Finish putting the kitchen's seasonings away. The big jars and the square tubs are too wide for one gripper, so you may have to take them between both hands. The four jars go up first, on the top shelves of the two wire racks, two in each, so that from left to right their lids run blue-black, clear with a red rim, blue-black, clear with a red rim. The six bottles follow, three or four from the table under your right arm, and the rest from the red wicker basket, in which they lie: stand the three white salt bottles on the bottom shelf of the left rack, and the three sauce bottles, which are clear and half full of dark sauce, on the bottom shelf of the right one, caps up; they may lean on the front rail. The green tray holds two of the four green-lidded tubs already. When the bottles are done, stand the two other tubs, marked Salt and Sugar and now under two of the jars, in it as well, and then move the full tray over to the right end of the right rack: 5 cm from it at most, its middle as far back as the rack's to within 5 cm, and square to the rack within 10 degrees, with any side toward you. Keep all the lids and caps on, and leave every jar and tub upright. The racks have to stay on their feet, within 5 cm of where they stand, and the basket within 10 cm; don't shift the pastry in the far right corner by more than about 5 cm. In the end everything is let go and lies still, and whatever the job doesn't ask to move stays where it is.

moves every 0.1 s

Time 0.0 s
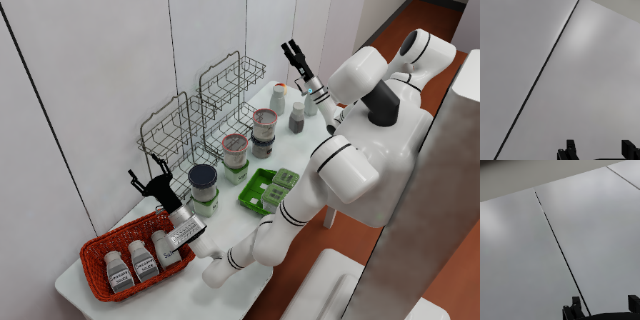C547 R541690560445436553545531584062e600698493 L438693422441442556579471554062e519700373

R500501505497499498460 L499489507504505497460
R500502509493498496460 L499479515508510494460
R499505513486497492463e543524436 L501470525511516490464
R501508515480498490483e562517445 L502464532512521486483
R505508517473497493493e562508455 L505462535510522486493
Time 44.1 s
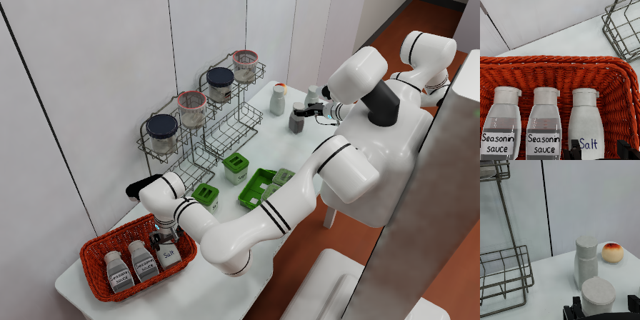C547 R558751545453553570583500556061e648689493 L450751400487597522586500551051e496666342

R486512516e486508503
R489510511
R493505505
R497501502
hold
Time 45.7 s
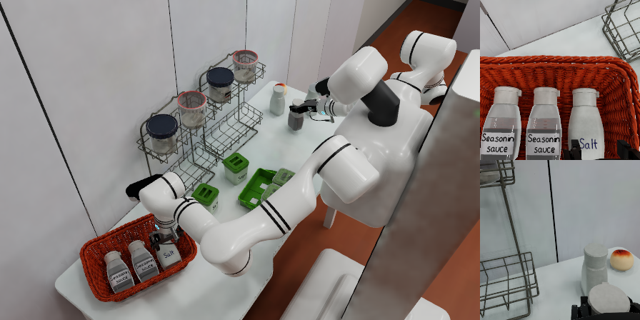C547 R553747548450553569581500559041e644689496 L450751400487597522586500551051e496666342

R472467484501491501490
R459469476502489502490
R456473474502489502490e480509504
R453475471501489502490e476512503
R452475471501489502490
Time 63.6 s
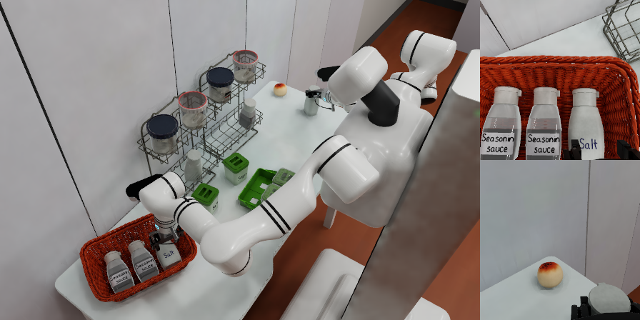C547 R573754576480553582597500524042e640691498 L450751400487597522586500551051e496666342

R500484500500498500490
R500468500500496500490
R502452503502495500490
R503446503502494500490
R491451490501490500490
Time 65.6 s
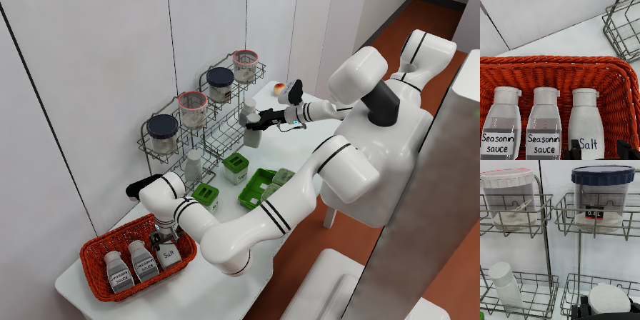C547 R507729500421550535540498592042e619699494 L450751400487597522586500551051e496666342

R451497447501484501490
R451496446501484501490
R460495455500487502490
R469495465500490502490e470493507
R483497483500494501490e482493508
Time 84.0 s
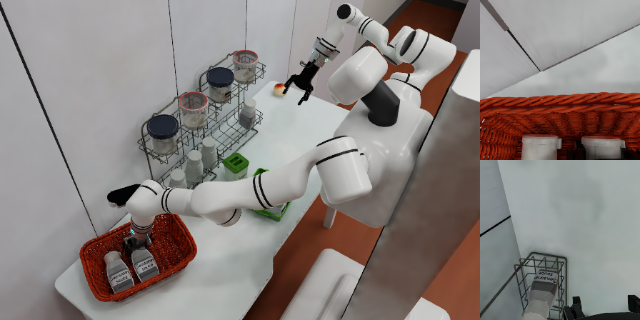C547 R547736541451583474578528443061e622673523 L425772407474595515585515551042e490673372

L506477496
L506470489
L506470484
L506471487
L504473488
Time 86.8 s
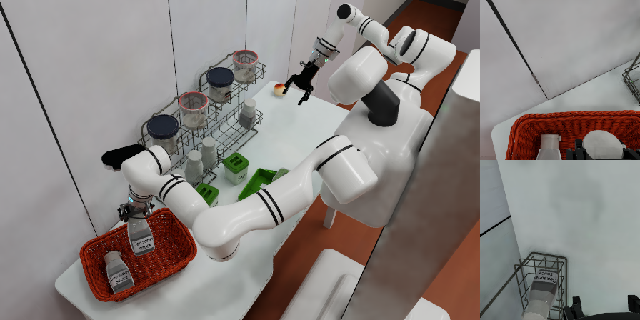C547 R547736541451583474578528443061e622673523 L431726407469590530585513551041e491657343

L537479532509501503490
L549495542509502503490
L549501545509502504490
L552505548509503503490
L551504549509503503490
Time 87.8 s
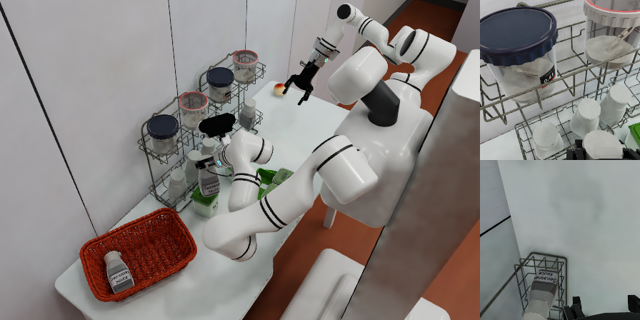C547 R547736541451583474578528443061e622673523 L477726455461573557587508549041e498681359

L544500562511503503490
L542501563511502503490
L541501564510502502490
L540499566510503502490
L539499566510503503490
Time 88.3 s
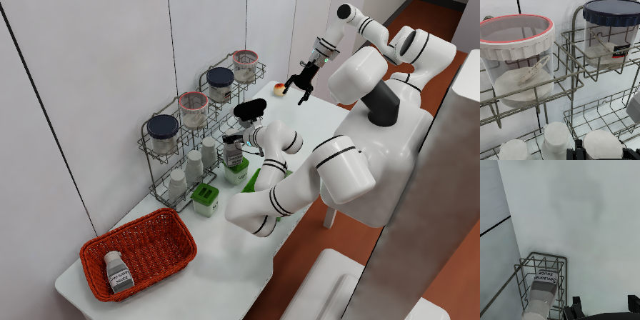C547 R547736541451583474578528443061e622673523 L495727486459560568587505548041e510693382

L539500565510503503490e520502547
L540499565510503503490e519496547
L532497554508503504490
L528497543506503503490
L517499523503502501490e501490520
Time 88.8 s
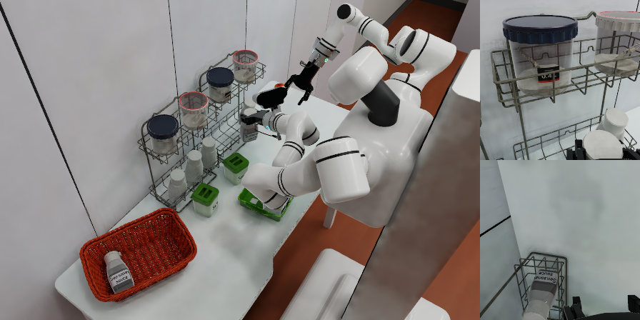C547 R547736541451583474578528443061e622673523 L509728511458549576588502547041e518692401

L508496509
L502498502
hold
hold
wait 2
L488501510
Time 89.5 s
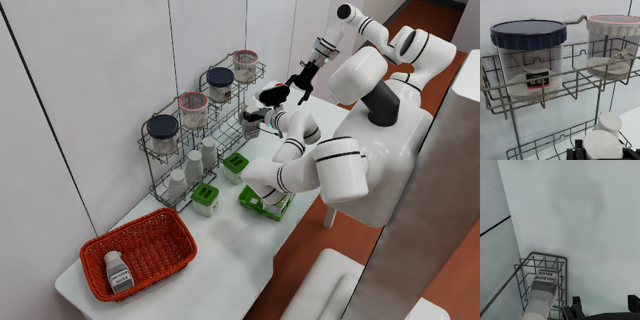C547 R547736541451583474578528443061e622673523 L509728513459549577589502546041e517690403

L476503519
L463504526
L460504531e484474521
L469511525e489478519
L480516517
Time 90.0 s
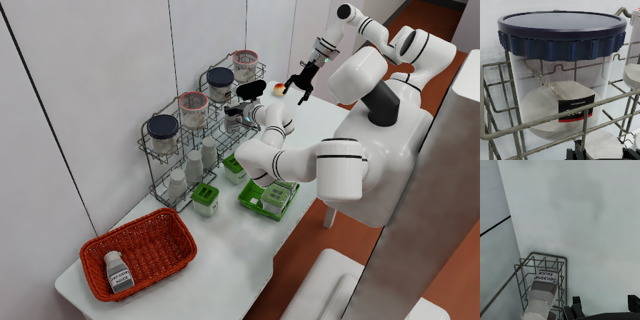C547 R547736541451583474578528443061e622673523 L493733524459549577588502547041e513683410

L496523506
L506523499
L509519497e504501502
L504515497e500497504
L499505500
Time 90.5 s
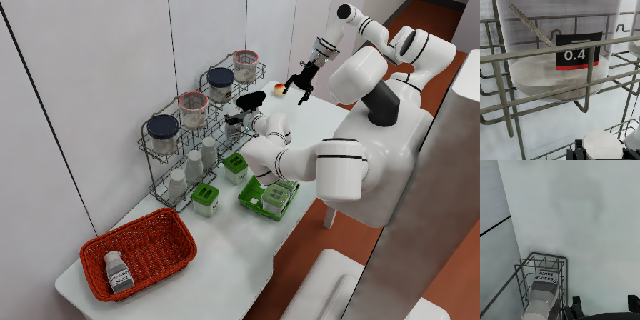C547 R547736541451583474578528443061e622673523 L494742524459549577589502546041e515683412

hold
hold
hold
hold
L500500500500500500521
L500500500500500500521
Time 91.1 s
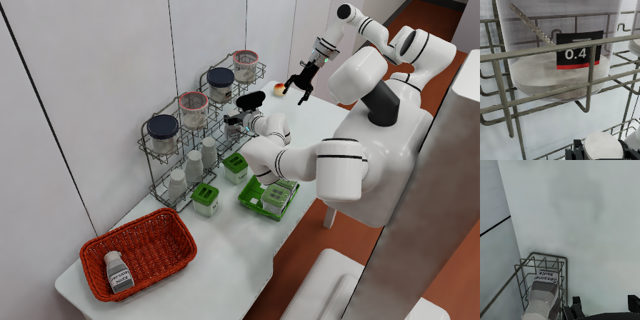C547 R547736541451583474578528443061e622673523 L494742524459549577589502546052e515683412

L500500500500500500516
hold
hold
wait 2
L506492488
L512483476
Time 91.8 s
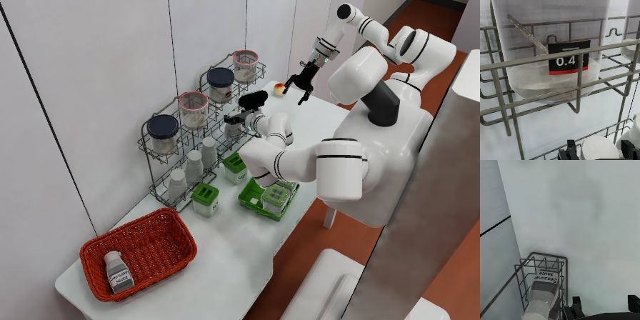C547 R547736541451583474578528443061e622673523 L497739522460548578589502545061e513683410

L512479463499499499500
L509478456497497498500
L502483446487495493500e470480489
L496488438477493488500e467467499
L488488434471492486500
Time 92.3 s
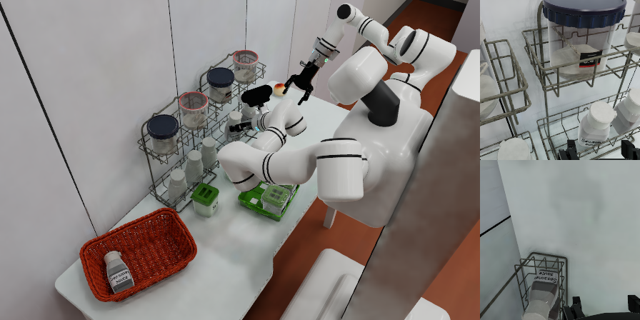C547 R547736541451583474578528443061e622673523 L500731496463569562586501551061e501677403

L491491433469492483500
L489492432469491483500
L488492433470492484500
L481496434474494488500
L476499436479495491500
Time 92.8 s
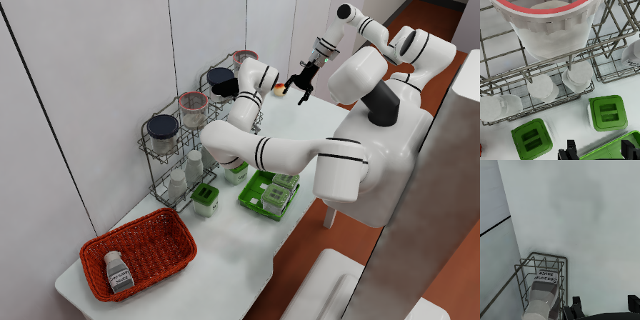C547 R547736541451583474578528443061e622673523 L494728463481597515581507559061e492662402

L469505437485496495500
L465508438489497497500
L462511440492499500500
L460512442494500502500
L459515444497501503500
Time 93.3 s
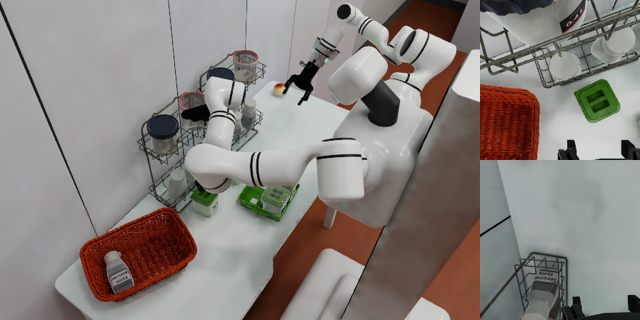C547 R547736541451583474578528443061e622673523 L477733434482598499581515557061e486661383

L456516445499501505500
L455517445500501506500
L454518446501502507500
L453519447503503507500
L453519448504503508500
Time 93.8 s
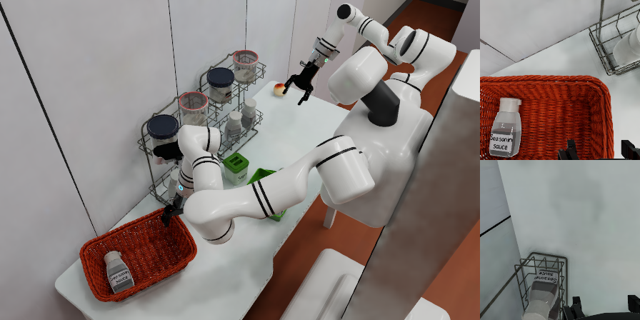C547 R547736541451583474578528443061e622673523 L454741409471596504582522552061e489663355

L453519448505503509500
L453520449506504509500
L453521448506504509500
L454521449506503509500
L464517459505502507500
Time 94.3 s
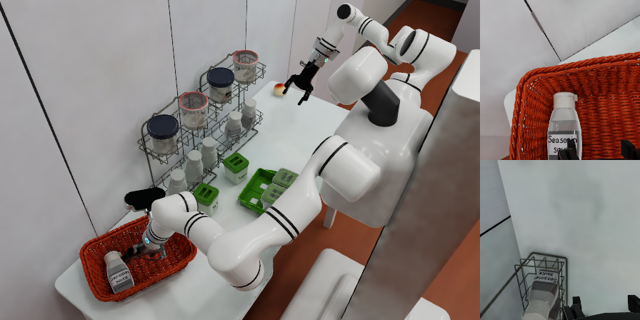C547 R547736541451583474578528443061e622673523 L431751386457589517583531546061e500663334

L472513468505501506500
L486506486503501503500
L497503494
L501500503
hold
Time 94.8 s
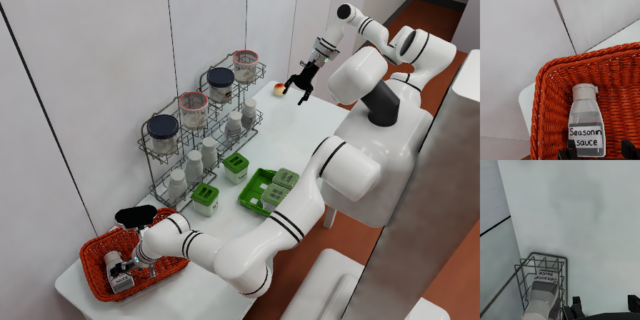C547 R547736541451583474578528443061e622673523 L426753380454586520582533546061e502664333

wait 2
L492507511500500500491
L483513523500500500491
L475517536501501500493
L472519541
L477521535
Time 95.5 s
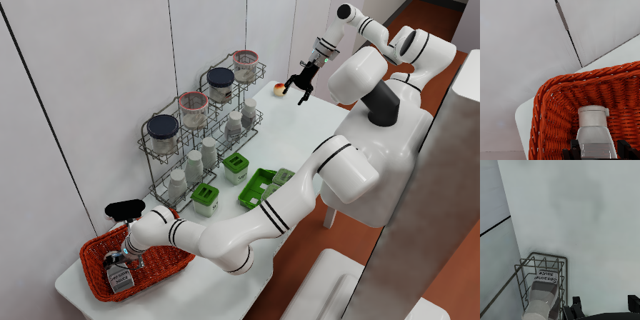C547 R547736541451583474578528443061e622673523 L415761391454586520582533546052e496670347

L482521527
L487521515
L490519513
L493516510
L495513509
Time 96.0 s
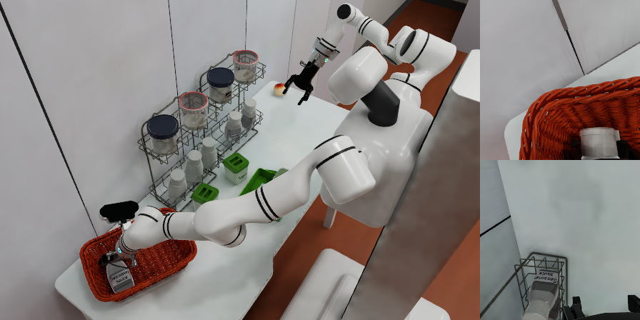C547 R547736541451583474578528443061e622673523 L409771396454587520583533546052e492675363

L497506506
L499501504
L502501502
L501501500
L501501500
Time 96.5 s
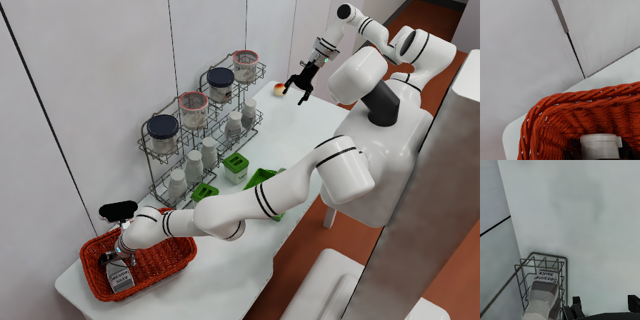C547 R547736541451583474578528443061e622673523 L408772397454586521582533546052e492676366

hold
hold
hold
hold
L501501500500500500460
L501501500500500500460
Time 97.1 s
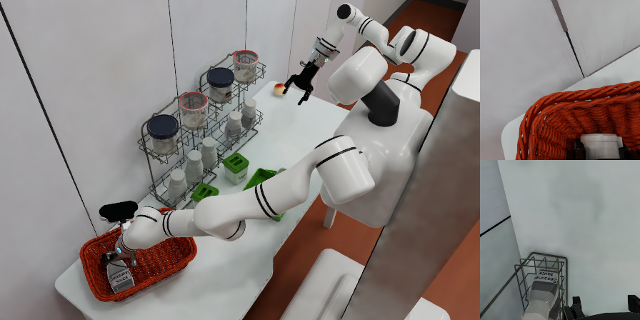C547 R547736541451583474578528443061e622673523 L408772397454586521582532547042e492676366

L500500500500500500460
L500500500500500500460
L500500500500500500460
L511498507500498500490
L523497514500497500490
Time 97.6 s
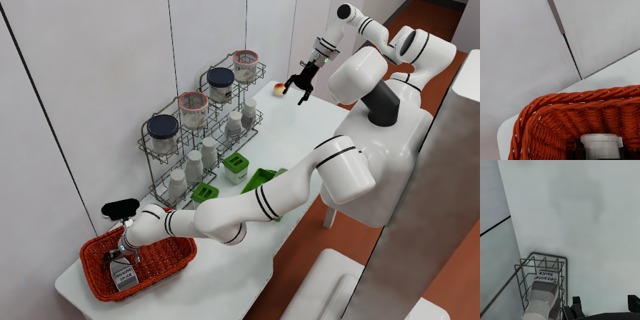C547 R547736541451583474578528443061e622673523 L412772400454586521581531550042e493676363

L531498517498499501490
L531498514498497501490
L529499515498498501490
L526501513499498501490
L515501509
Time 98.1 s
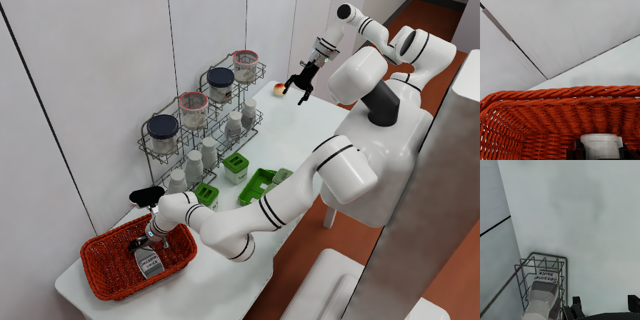C547 R547736541451583474578528443061e622673523 L426772408453586517578532554042e496678356

L505501504
L499499499
hold
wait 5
L499499500502500493517
L499499501505499486517
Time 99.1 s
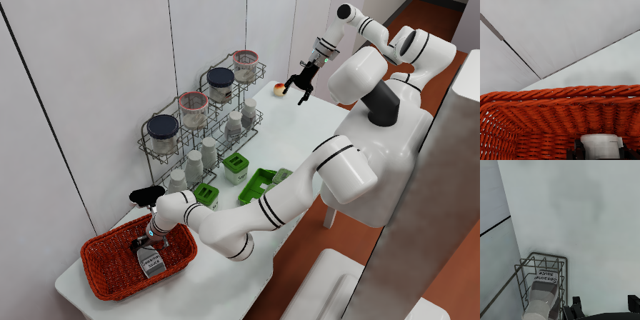C547 R547736541451583474578528443061e622673523 L427772408458589518581527553048e495677357

L498501502506497483515
L500504505506497484500
L501503508505498490500
L503501508503499496500
L502500505
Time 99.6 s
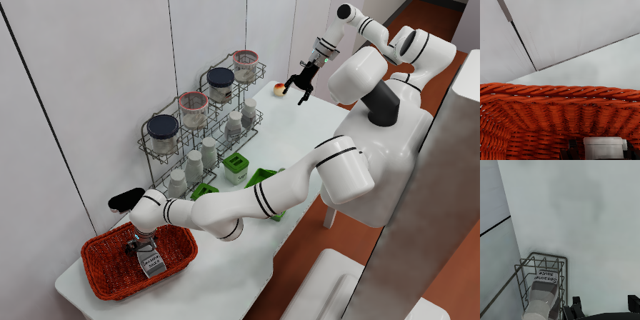C547 R547736541451583474578528443061e622673523 L427773408474594523582509556057e491674365

L501500502
L501500502
L500501502
hold
hold
hold
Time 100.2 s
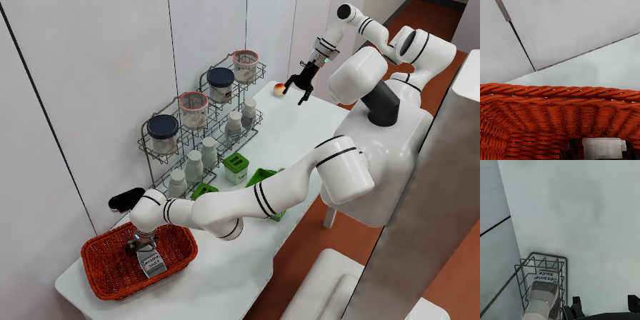C547 R547736541451583474578528443061e622673523 L427773409474594523582508556057e491674366

hold
L500500500500500500460
L500500500500500500460
L500500500500500500460
L500500500500500500460
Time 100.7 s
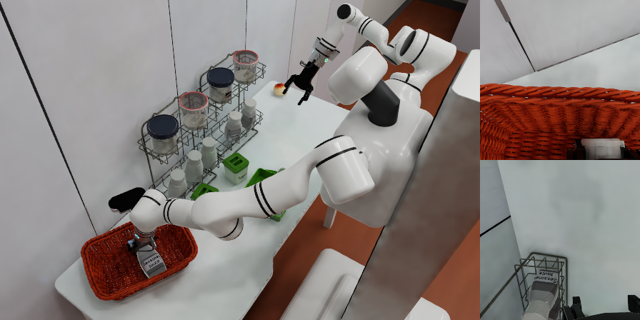C547 R547736541451583474578528443061e622673523 L427773409474594524582508556041e491674365

L500500500500500500460
L500500500500500500460
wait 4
L503488498500500500509
L506477496
L504470489
L503469485
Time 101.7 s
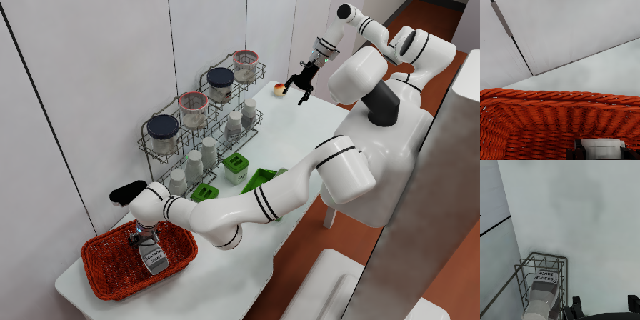C547 R547736541451583474578528443061e622673523 L430764409475594525582507556042e491670358

L503470487
L503472489
L501484492
L499494494
L499499496
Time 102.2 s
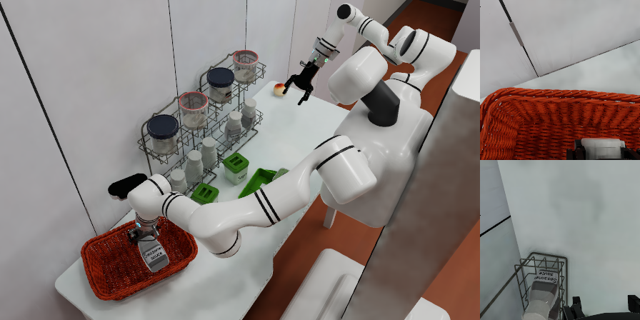C547 R547736541451583474578528443061e622673523 L431756406474594524582508556042e490665351

L499499498
L499499498
L499499498
L499500498
L499500499
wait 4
L496500505
